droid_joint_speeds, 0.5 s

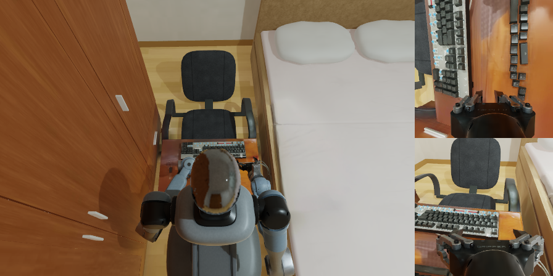R joints -89 80 30 116 6 -31 -5, 410 -205 140, 79 13 -60, 15 -99 -2, 104. L joints 61 -75 -3 -107 90 32 80, 386 159 74, 35 12 -93, -94 -1 -35, 26. Camera -166 15 1526, 46 1 -89, -1 -100 -1

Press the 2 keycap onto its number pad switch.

[0.00, 0.00, 0.00, 0.00, 0.00, 0.00, 0.00, 0.00, 0.17, 0.02, -0.11, -0.02, -0.06, -0.15, -0.01, 0.74]
